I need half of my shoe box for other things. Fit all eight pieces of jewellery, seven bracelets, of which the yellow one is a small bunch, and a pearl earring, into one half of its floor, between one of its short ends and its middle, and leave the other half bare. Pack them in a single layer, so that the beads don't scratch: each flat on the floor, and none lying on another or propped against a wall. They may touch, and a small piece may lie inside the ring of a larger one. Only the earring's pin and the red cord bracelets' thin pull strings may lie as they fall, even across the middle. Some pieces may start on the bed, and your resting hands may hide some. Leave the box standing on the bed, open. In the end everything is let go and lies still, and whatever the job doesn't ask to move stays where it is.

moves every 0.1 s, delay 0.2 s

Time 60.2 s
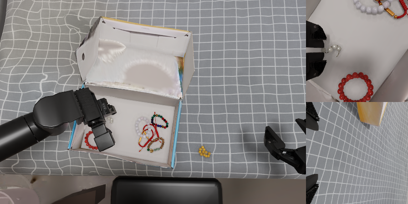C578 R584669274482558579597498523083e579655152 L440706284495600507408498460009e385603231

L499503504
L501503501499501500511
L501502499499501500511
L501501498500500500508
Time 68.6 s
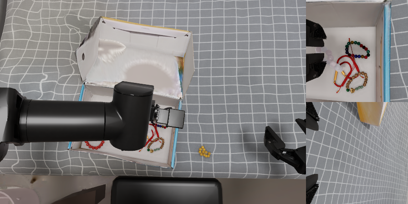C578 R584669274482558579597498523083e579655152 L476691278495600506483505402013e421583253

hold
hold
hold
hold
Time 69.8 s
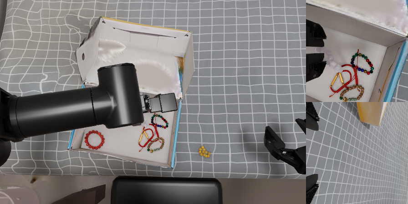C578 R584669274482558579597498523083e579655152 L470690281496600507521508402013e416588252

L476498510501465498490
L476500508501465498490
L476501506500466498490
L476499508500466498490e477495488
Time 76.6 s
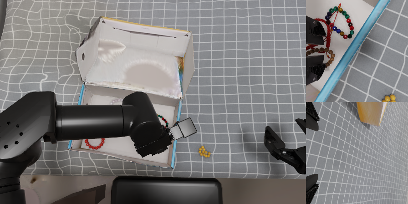C578 R584669274482558579597498523083e579655152 L489710259500600505539505408021e426601254

L499502500499500500478e498508498
L498501500500500501485e498508498
L499500500500499500492
L499496500500499500492
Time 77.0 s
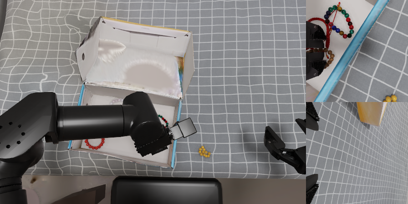C578 R584669274482558579597498523083e579655152 L489711259500600505538505408008e426603254

L499491500500499500492
L500479500
L500470501
L500467502
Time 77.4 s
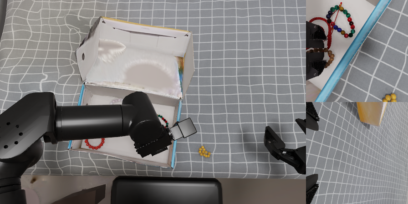C578 R584669274482558579597498523083e579655152 L488707258500600504539504408008e425601254

L499467502
L500475502
L500482502
L499491501
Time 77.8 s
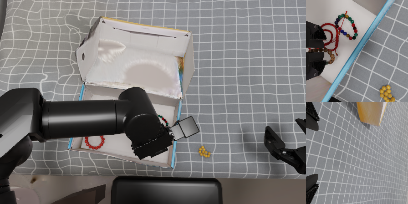C578 R584669274482558579597498523083e579655152 L489695258500600504540504408008e424595254

L499496502
L499498501
hold
hold
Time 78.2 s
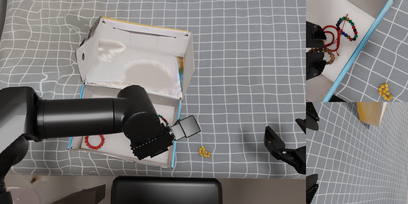C578 R584669274482558579597498523083e579655152 L489693258500600504539504408008e423592254

hold
hold
hold
hold
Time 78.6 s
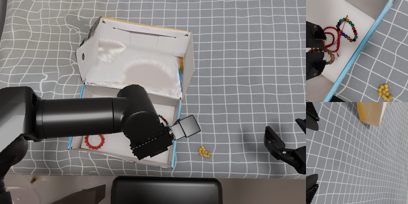C578 R584669274482558579597498523083e579655152 L488693258500600505539504408008e423592254

L495500502500501501492
L490499504
L478498509500503502492
L467496514500505502492
L456494519501506503492
L450493522501507504492
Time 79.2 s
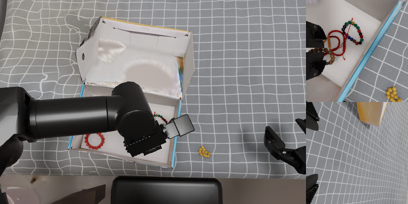C578 R584669274482558579597498523083e579655152 L482693260498600504536504407008e419592253

L447493522501508504492e471483488
L448493522501507503492e471477486
L445492523501508504492
L444493523501508505492
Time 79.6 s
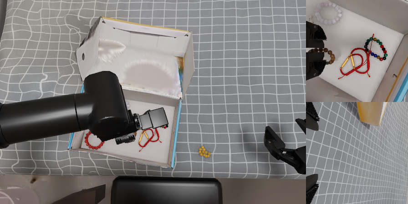C578 R584669274482558579597498523083e579655152 L462691268493600504525505403008e408588249

L451494520501506505492
L459495517500505503492e486474487
L471503512500504502492e493482492
L477510509501502503492
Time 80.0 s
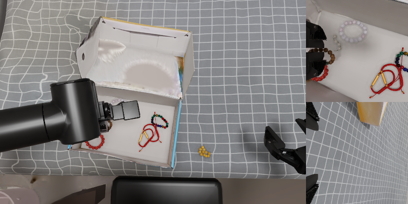C578 R584669274482558579597498523083e579655152 L440688277489599504514506401008e398581242

L488520503
L494524502
L496525499
L497523500
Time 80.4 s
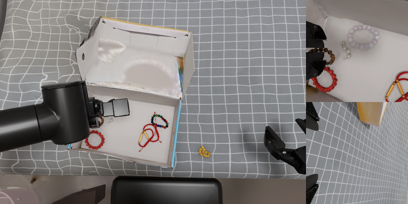C578 R584669274482558579597498523083e579655152 L434693279487599506512507401008e396579241

L497521501
L497519502
L498515502
L498513502
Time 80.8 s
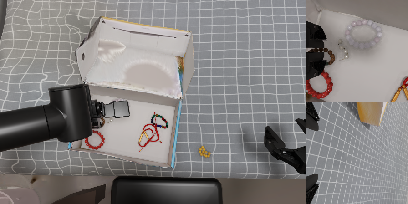C578 R584669274482558579597498523083e579655152 L433702280487599506512507401008e397584242

L499509501
L499506500
L501503501500501500514
L501502501500501500511
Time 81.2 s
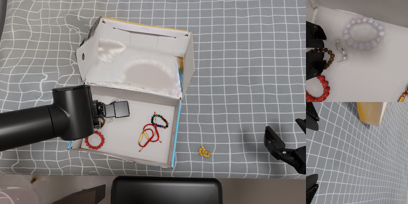C578 R584669274482558579597498523083e579655152 L432706280486599505512507401008e398587243

L500501500500500500508
hold
hold
hold
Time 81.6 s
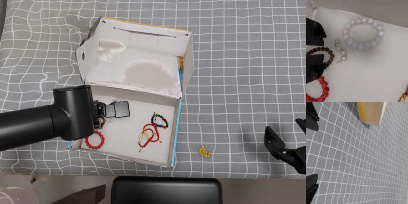C578 R584669274482558579597498523083e579655152 L432707281486599506512507401017e398587243

L501498500
L501496499
L502488499
L503480501
L508475501501497499500
L512473500501494499500
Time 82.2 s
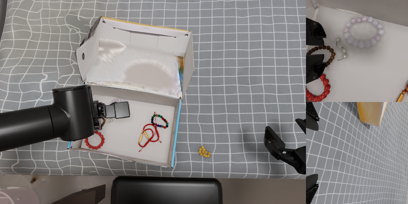C578 R584669274482558579597498523083e579655152 L432704280486599505512507401017e398586243

L522477500502486498500
L530481501504480497500
L541490497503474496500
L546495496503469495500e521508513
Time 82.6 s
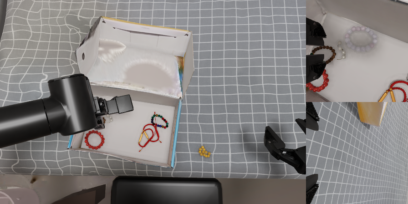C578 R584669274482558579597498523083e579655152 L438695280486599506527509404017e399584244

L549500494503465494500e520501511
L547502496503462496500
L545503497503461496500
L543504495502465496500
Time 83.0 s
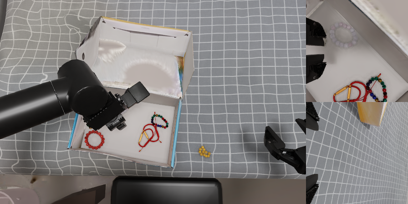C578 R584669274482558579597498523083e579655152 L456693278491599506564511424017e405589247

L541505493501467496500
L543505493501468496500
L538504493501472496500
L534503493501477496500
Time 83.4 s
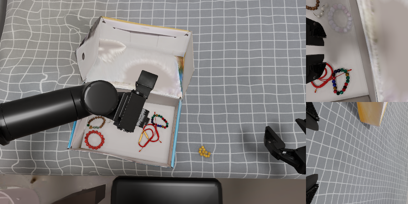C578 R584669274482558579597498523083e579655152 L473695278493600506594509468017e409593249

L523502495501485497500
L516501496500491498500
L507500498500496499500
L504499499
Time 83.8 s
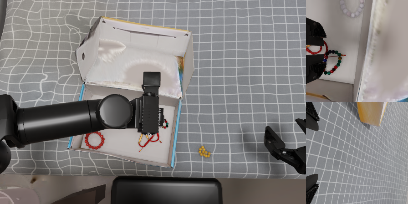C578 R584669274482558579597498523083e579655152 L484696276495600506600505498017e411598250

hold
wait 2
L500506502500505500500
L499512504499509501500
L496521505499509501500
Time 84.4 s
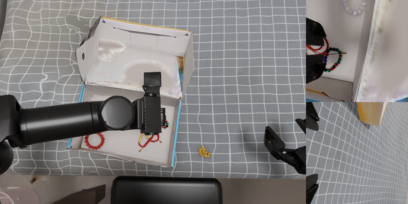C578 R584669274482558579597498523083e579655152 L486696276496600506600504498017e412599250

L496525505500508501500
L496525502499505501500
L498522500
L498517500
